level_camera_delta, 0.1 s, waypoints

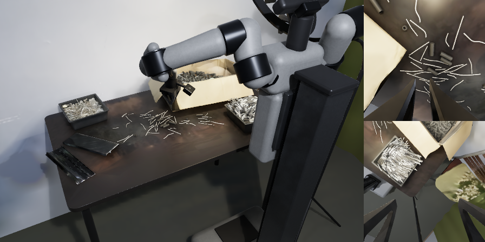R 416 366 1193, -15 95 27, 36 -20 91, 89. L -48 692 1129, 1 99 11, -43 10 -90, 19. Camera 814, 0 58 81, 100 0 0

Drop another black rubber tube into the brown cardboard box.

L499535489497497498501
